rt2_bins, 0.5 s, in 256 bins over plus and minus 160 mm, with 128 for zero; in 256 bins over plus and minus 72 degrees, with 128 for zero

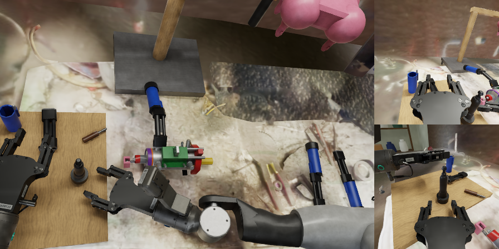R 337 181 55, 45 86 -25, 89 -46 1, 49. L 406 297 133, 97 -26 3, -26 -96 13, 41. Camera 154 193 707, 43 -30 -85, -11 -95 28

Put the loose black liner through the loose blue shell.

0 128 128 128 128 128 128 80 145 154 98 139 166 170 108
